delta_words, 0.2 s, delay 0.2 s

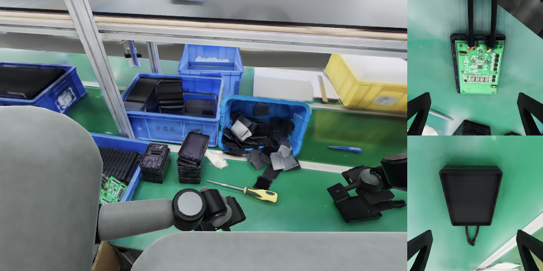R 506 593 309, 33 94 5, -15 0 99, 89. L 36 592 224, -4 99 12, -92 1 -39, 89. Base. Camera 694, 0 71 70, 100 0 0

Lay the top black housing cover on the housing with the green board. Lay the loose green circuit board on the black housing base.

R left 3 up 20 away 3 tipaway 1 open 1 L left 1 up 17 near 5 tipaway 0 open 1 B500500500
